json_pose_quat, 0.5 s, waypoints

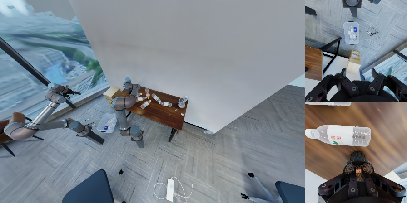R 715 -180 81, 31 13 -94, -39 92 0, 18. L 370 469 261, 48 0 -88, -2 100 -1, 87. Camera -422 -669 1125, 65 5 -76, 7 -100 0
{"right": {"position": [0.715, -0.180, 0.081], "rotation": [0.170, -0.195, 0.965, 0.036], "gripper": 0.018}, "left": {"position": [0.370, 0.469, 0.261], "rotation": [0.249, -0.009, 0.968, -0.003], "gripper": 0.087}}

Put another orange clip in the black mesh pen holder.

{"right": {"position": [0.716, -0.180, 0.078], "rotation": [0.170, -0.194, 0.965, 0.034], "gripper": 0.031}}
